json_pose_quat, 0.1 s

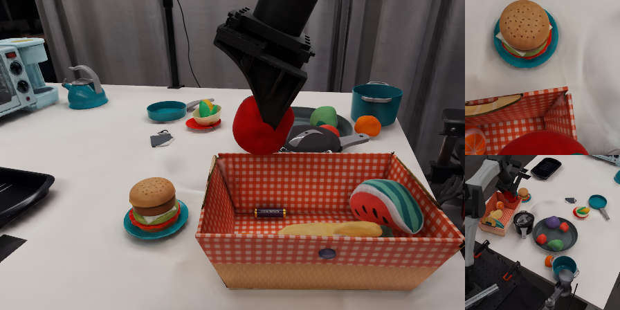R 477 180 182, 42 8 -90, 21 -98 1, 62. Camera 379 531 318, 37 -80 -48, -92 -39 -5
{"arm": {"position": [0.477, 0.180, 0.182], "rotation": [0.018, -0.970, -0.102, -0.221], "gripper": 0.062}}

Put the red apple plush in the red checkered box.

{"arm": {"position": [0.474, 0.204, 0.160], "rotation": [0.018, -0.968, -0.114, -0.223], "gripper": 0.022}}
